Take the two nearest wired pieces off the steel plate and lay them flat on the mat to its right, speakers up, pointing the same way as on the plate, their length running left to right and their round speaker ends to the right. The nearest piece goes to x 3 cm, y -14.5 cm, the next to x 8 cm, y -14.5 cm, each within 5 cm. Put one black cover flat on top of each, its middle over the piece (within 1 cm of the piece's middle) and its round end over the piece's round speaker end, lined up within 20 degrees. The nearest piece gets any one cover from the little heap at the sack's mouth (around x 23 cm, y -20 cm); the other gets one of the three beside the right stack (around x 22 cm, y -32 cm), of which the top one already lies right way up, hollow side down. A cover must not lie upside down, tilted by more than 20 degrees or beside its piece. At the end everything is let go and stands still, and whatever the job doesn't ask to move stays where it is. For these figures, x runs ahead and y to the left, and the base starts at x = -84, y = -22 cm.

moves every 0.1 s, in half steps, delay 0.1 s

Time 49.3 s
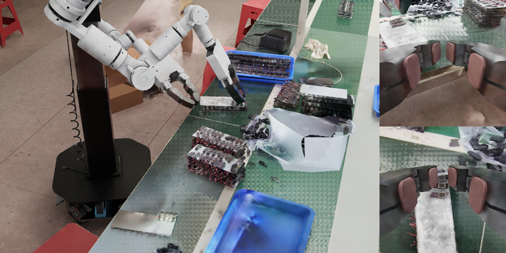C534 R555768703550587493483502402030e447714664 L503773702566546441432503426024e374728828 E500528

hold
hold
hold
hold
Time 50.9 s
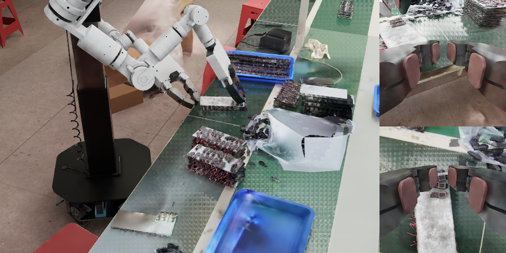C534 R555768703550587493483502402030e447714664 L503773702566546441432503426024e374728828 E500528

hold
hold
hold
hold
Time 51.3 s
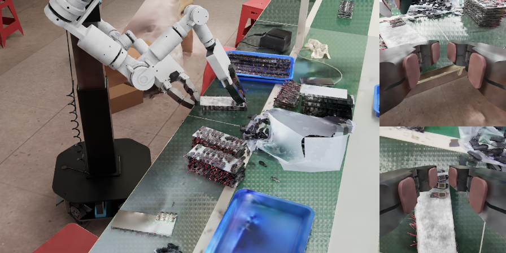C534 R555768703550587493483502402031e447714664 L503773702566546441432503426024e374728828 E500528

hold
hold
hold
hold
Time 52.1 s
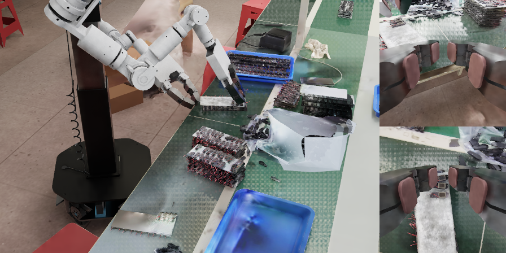C534 R555768703550587493483502402031e447714664 L503773702566546441432503426025e374728828 E500528

hold
hold
hold
hold
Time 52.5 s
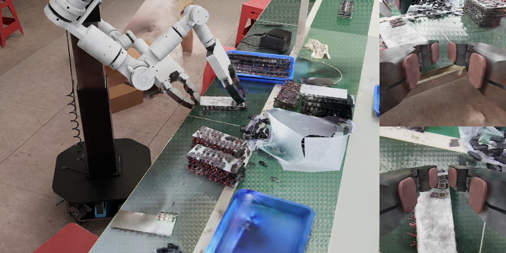C534 R555768703550587493483502402030e447714664 L503773702566546441432503426026e374728828 E500528

hold
hold
hold
hold
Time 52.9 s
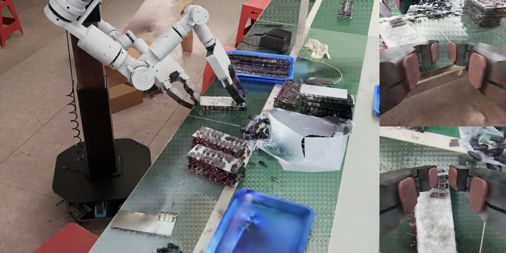C534 R555768703550587493483502402031e447714664 L503773702566546441432503426026e374728828 E500528

hold
hold
hold
hold
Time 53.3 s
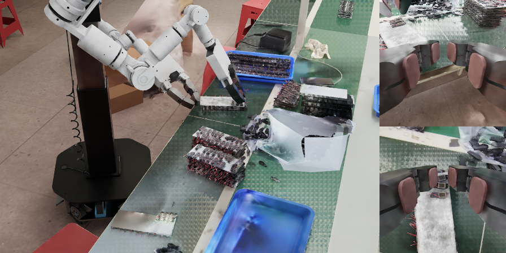C534 R555768703550587493483502402030e447714664 L503773702566546441432503426026e374728828 E500528

hold
hold
hold
hold
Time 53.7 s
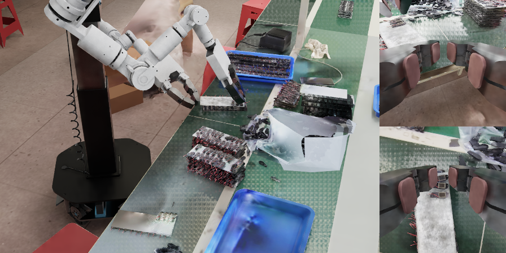C534 R555768703550587493483502402031e447714664 L503773702566546441432503426025e374728828 E500528

hold
hold
hold
hold
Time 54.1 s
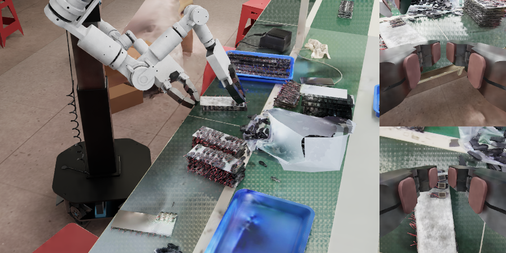C534 R555768703550587493483502402030e447714664 L503773702566546441432503426025e374728828 E500528

hold
hold
hold
hold
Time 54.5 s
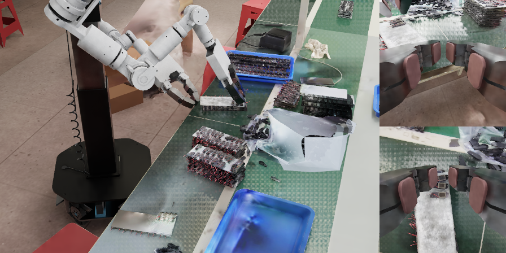C534 R555768703550587493483502402031e447714664 L503773702566546441432503426024e374728828 E500528

hold
hold
hold
hold
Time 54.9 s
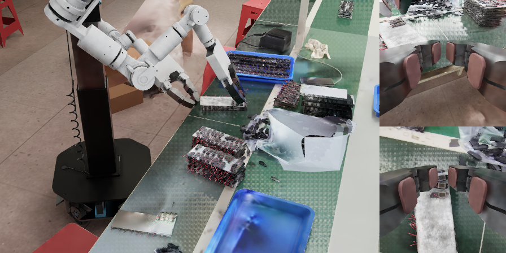C534 R555768703550587493483502402030e447714664 L503773702566546441432503426023e374728828 E500528

hold
hold
hold
hold
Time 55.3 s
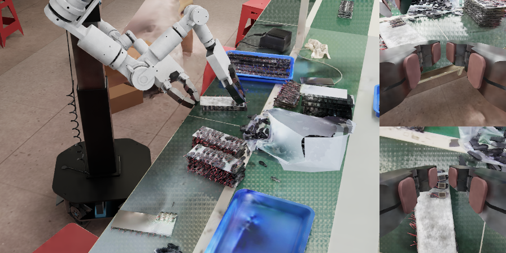C534 R555768703550587493483502402031e447714664 L503773702566546441432503426023e374728828 E500528

hold
hold
hold
hold
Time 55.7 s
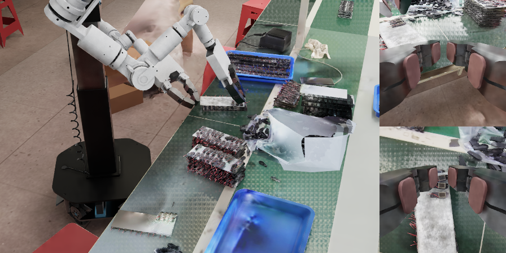C534 R555768703550587493483502402030e447714664 L503773702566546441432503426023e374728828 E500528

hold
hold
hold
hold
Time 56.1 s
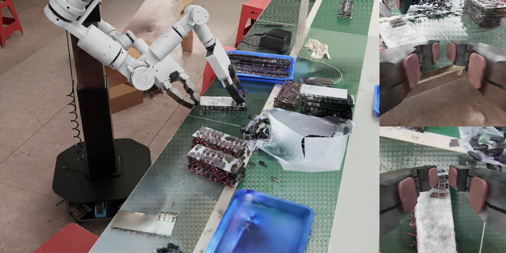C534 R555768703550587493483502402031e447714664 L503773702566546441432503426024e374728828 E500528

hold
hold
hold
hold
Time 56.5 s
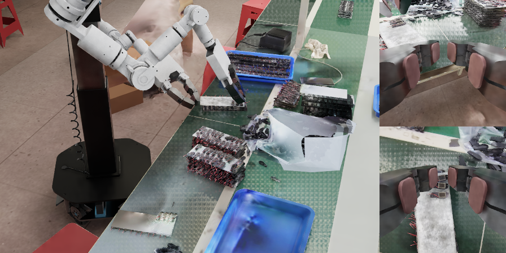C534 R555768703550587493483502402030e447714664 L503773702566546441432503426024e374728828 E500528

hold
hold
hold
hold
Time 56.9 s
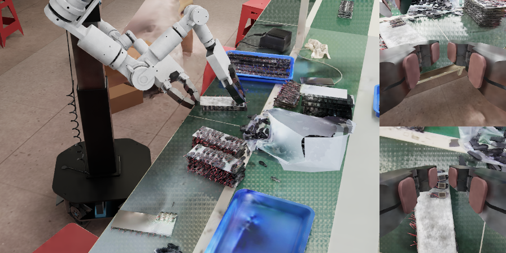C534 R555768703550587493483502402031e447714664 L503773702566546441432503426025e374728828 E500528

hold
hold
hold
hold
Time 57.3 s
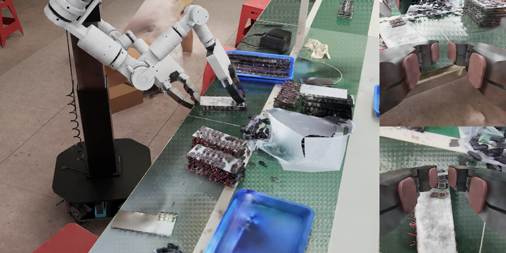C534 R555768703550587493483502402030e447714664 L503773702566546441432503426026e374728828 E500528

hold
hold
hold
hold
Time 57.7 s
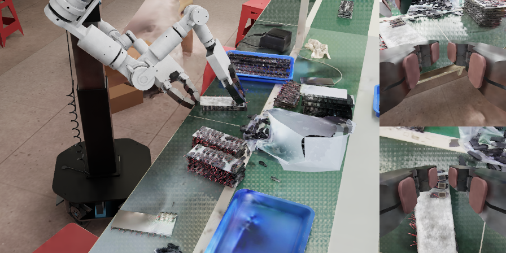C534 R555768703550587493483502402031e447714664 L503773702566546441432503426026e374728828 E500528

hold
hold
hold
hold
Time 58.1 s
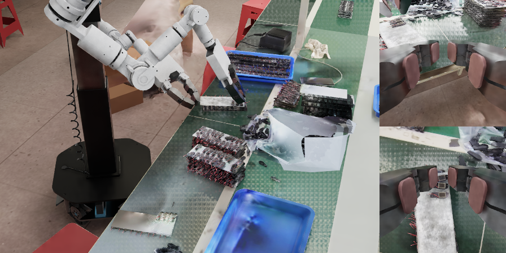C534 R555768703550587493483502402030e447714664 L503773702566546441432503426026e374728828 E500528

hold
hold
hold
hold
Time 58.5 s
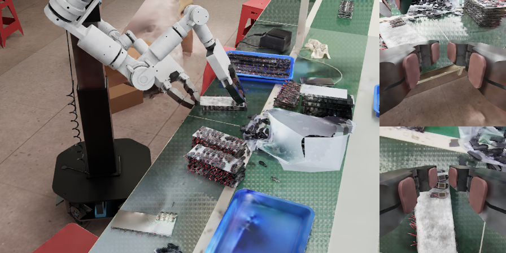C534 R555768703550587493483502402031e447714664 L503773702566546441432503426026e374728828 E500528

hold
hold
hold
hold
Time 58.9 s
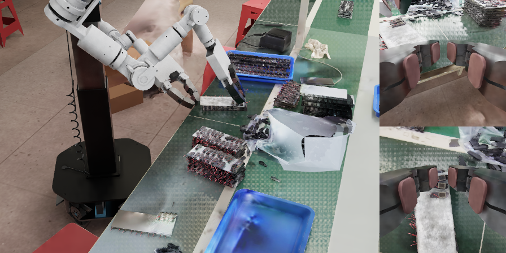C534 R555768703550587493483502402030e447714664 L503773702566546441432503426026e374728828 E500528

hold
hold
hold
hold
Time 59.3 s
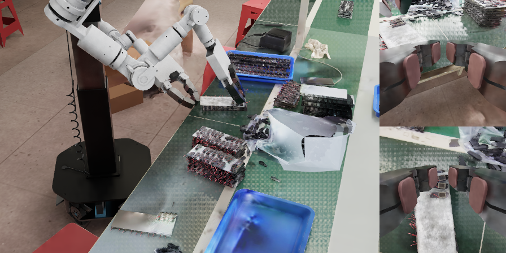C534 R555768703550587493483502402031e447714664 L503773702566546441432503426023e374728828 E500528

hold
hold
hold
hold
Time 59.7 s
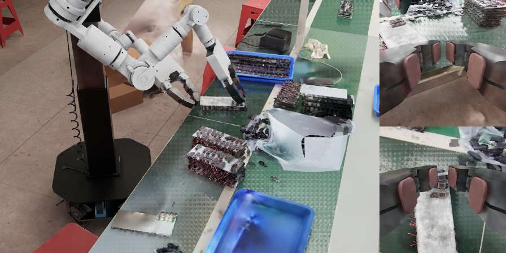C534 R555768703550587493483502402030e447714664 L503773702566546441432503426024e374728828 E500528

hold
hold
hold
hold
